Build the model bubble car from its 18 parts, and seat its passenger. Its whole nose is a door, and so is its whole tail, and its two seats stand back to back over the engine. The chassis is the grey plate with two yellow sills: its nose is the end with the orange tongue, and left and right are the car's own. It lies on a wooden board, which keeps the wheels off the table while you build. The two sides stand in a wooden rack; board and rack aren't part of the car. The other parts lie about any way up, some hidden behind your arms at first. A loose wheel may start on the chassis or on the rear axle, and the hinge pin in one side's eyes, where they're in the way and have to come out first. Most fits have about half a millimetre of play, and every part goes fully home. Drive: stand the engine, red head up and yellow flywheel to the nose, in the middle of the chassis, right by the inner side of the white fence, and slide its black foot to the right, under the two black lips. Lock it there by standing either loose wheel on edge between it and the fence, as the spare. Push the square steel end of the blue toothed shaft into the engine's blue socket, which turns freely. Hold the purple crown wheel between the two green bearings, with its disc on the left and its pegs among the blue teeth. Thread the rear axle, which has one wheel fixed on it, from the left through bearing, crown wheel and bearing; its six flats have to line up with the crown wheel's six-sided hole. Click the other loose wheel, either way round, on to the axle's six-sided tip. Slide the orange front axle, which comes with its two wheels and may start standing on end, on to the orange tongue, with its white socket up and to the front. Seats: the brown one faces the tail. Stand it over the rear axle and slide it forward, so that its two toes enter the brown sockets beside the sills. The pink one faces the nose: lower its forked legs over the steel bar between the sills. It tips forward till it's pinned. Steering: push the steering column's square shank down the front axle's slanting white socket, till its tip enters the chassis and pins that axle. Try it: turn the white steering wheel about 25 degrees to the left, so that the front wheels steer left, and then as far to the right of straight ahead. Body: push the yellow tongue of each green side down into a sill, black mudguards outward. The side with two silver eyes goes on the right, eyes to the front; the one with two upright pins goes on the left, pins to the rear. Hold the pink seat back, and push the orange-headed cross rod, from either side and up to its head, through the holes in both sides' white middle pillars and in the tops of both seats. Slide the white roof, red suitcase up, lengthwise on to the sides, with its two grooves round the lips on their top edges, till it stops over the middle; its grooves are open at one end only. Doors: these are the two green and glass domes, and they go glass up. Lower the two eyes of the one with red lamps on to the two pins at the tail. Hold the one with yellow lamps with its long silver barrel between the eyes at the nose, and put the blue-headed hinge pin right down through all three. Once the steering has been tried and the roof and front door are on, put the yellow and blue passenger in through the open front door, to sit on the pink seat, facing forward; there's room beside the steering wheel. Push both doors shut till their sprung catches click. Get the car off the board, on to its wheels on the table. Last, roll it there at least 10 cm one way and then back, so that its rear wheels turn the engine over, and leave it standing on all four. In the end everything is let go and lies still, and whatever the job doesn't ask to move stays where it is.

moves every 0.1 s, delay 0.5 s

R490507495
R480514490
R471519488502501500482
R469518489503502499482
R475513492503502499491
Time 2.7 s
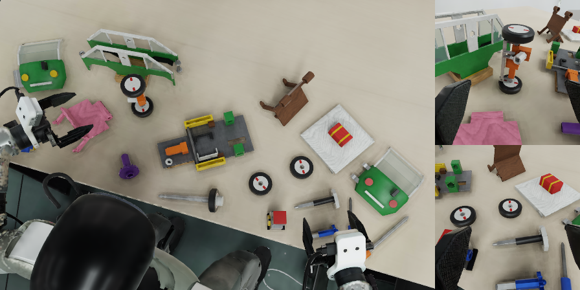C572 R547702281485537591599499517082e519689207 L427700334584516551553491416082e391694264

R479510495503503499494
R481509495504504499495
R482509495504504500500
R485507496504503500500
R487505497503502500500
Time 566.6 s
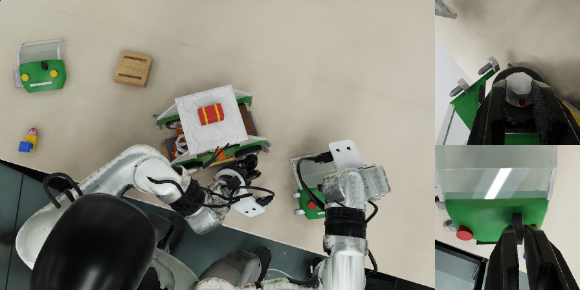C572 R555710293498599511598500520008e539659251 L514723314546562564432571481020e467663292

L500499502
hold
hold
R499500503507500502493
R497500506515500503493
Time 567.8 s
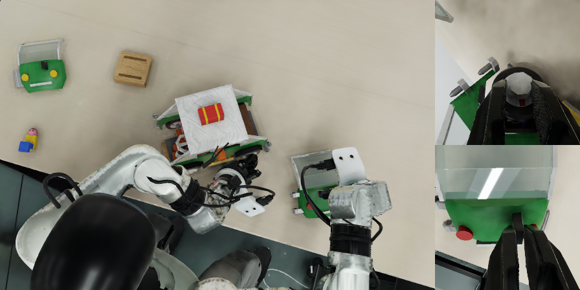C572 R555712293495596528598500517008e540661243 L514723314546562564432571481020e467663292

R492486522527500504493
R492486521527500504493
R493486520527500504493e496518486
R493488518526500504493e495524487
R496486516525500502493
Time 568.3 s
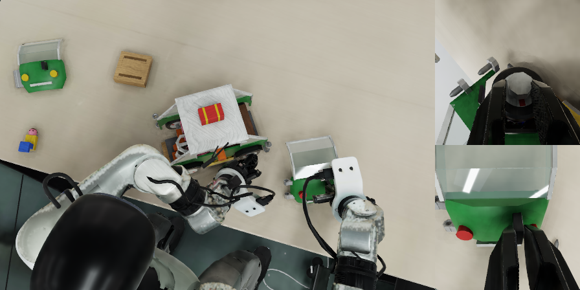C572 R552713297490583555599501516008e540663233 L514723315546562564432571481020e467663292

R499487511517500499493
R500491508515501500493
R499494508516501501493
R498495506515501502493
R499494506517501501493
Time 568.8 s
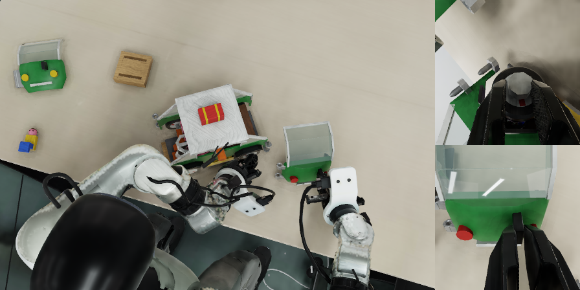C572 R548712304485557581599504515008e538670227 L514723315546562564432571481020e467663292

R498494506519500502493
R499496504514500501493
R501496500507500499493
R500497499
R499498499
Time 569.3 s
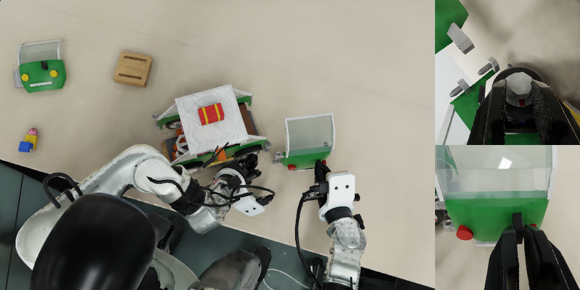C572 R547710308486534593599503514008e536679225 L514723315546562564432571481020e467663292

hold
R499499499
hold
hold
hold
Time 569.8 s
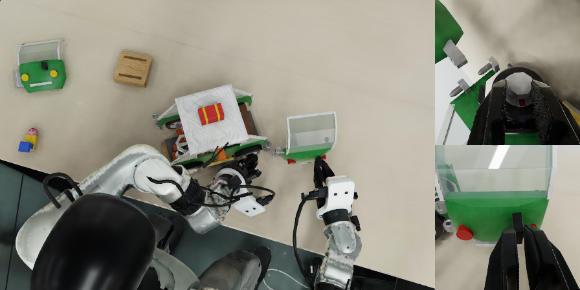C572 R547709310486523596599502514008e534684225 L514723315546562564432571481020e467663292

hold
hold
hold
hold
R501499503499501500493
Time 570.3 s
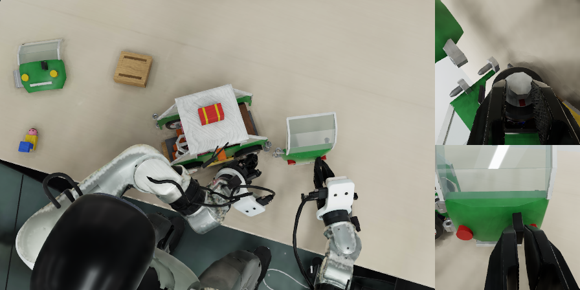C572 R547709309486522596599502514008e534684225 L514723315546562564432571481020e467663292

R502498506498502499493
R502499508498502499493
R502500508497502499493
R502501508497502499493
R501502507497502499493
R501502504
R500502502
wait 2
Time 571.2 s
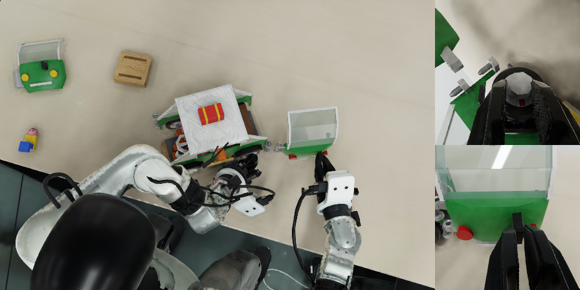C572 R548708312488524596599501512008e534683227 L514723315546562564432571481020e467663292

hold
hold
hold
hold
hold
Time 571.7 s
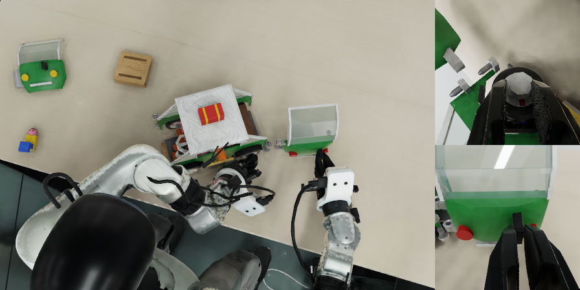C572 R548708313490525596599501511008e535683228 L514723315546562564432571481020e467663292

hold
R498500500
R496500500501500499493
R493500501
R493501501
R492500501502500500493
R492501500
R492501500502500500493
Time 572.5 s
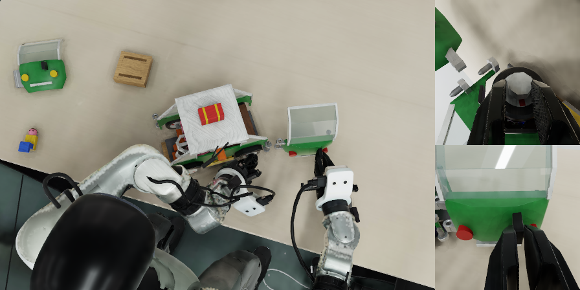C572 R548708314490526596599500511008e535683228 L514723315546562564432571481020e467663292

R492500501
R494500500
R497500500
R499501499
hold
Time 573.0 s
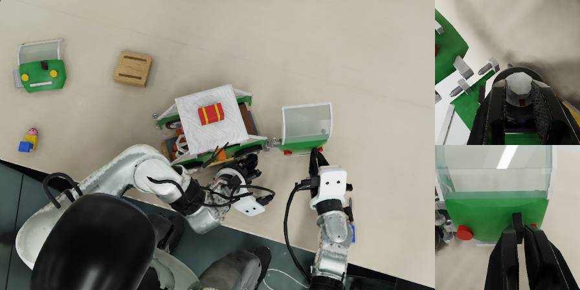C572 R545708314490525596599499510008e534684227 L514723315546562564432571481020e467663292

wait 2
R498502500502500501493
R497502500503500501493
R499504500
R500505499
R500505500
R500504500
